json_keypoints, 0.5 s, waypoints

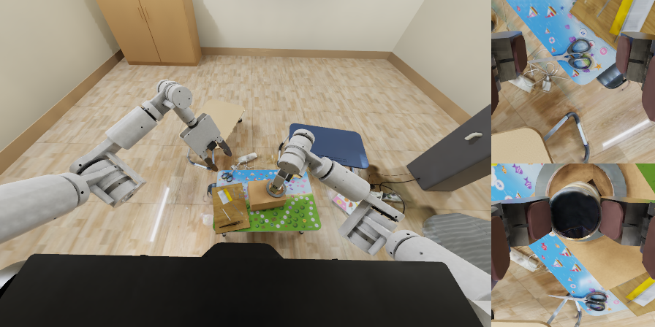R 524 -181 159, 19 0 -98, -82 55 -15, 41. L 621 125 228, 4 -33 -94, -73 63 -26, 101. Base. Camera 65 -3 965, 59 0 -80, 2 -100 2
{"right": {"points": [501.7, -181.9, 276.8, 549.1, -198.2, 163.5, 498.9, -164.5, 154.2]}, "left": {"points": [615.5, 164.7, 341.0, 576.3, 163.5, 212.3, 665.0, 86.5, 243.3]}, "base": [0.0, 0.0, 0.000]}

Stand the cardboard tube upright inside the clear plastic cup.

{"right": {"points": [502.5, -183.5, 260.4, 549.6, -199.2, 147.1, 500.3, -166.1, 137.9]}, "left": {"points": [615.5, 164.4, 341.1, 576.3, 163.2, 212.5, 665.0, 86.3, 243.5]}}
